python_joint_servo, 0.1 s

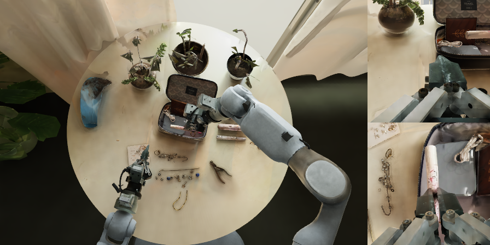R joints 33 75 -88 65 69 -25 -52, 509 102 80, -20 50 -84, 98 4 -20, 7. L joints 100 -69 -30 -128 -15 10 -4, 416 225 98, 95 -12 -27, -13 -99 -1, 0. Camera 269 71 1353, 20 3 -98, 15 -99 0
right.servo_j([0.572, 1.306, -1.534, 1.126, 1.198, -0.432, -0.909])
right.gripper.move(0.007)
left.servo_j([1.747, -1.208, -0.521, -2.232, -0.261, 0.179, -0.074])
left.gripper.move(0.000)

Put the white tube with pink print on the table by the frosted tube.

right.servo_j([0.615, 1.214, -1.544, 1.225, 1.176, -0.416, -0.900])
right.gripper.move(0.000)
